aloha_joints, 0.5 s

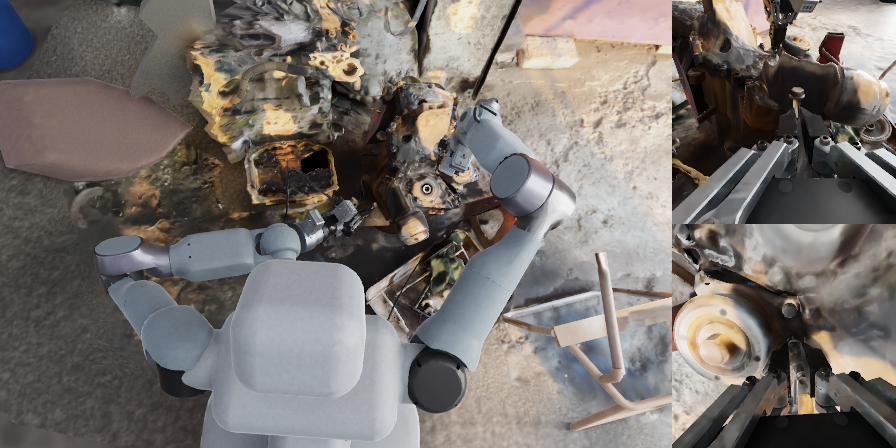R joints -130 -63 47 65 -5 36 -14, 638 -332 350, 24 7 -97, 30 94 14, 13. L joints 15 -47 54 -117 -60 16 -21, 438 -119 408, 54 -75 -39, -81 -59 0, 6. Camera -49 -39 1575, 35 1 -94, 6 -100 1
[0.258, -0.826, 0.940, -2.041, -1.045, 0.271, -0.370, 0.06, -2.270, -1.101, 0.827, 1.137, -0.093, 0.629, -0.248, 0.12]

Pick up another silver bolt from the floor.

[0.239, -0.946, 0.972, -1.917, -0.709, 0.156, -0.328, 0.00, -2.283, -1.071, 0.885, 1.131, 0.511, 0.369, -0.605, 0.00]
